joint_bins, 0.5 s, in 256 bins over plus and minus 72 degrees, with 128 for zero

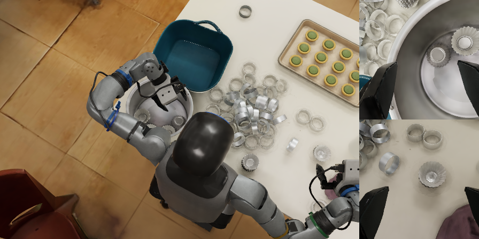R joints 5 -54 -49 -2 11 47 86, 220 -343 119, 67 41 -62, 47 -88 -7, 82. L joints -138 107 -138 -12 -41 -34 -81, 176 166 134, -15 -58 -80, -78 57 -26, 63. Camera -187 -41 1183, 29 15 -94, 47 -88 0

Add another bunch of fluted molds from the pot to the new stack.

128 128 128 128 128 128 128 255 168 144 135 96 151 161 152 200
